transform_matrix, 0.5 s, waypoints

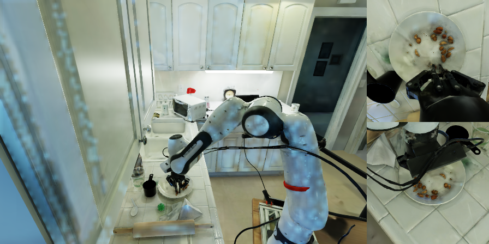R 535 -149 20, -3 3 -100, -100 -2 3, 18. Camera 286 568 792, 27 -87 -41, -96 -29 0
matrix: 0.015 -1.000 -0.027 0.535 -0.999 -0.016 0.031 -0.149 -0.031 0.027 -0.999 0.020; gripper: 0.018

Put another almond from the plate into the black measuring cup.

matrix: 0.030 -0.999 -0.029 0.539 -0.999 -0.031 0.028 -0.151 -0.029 0.028 -0.999 0.017
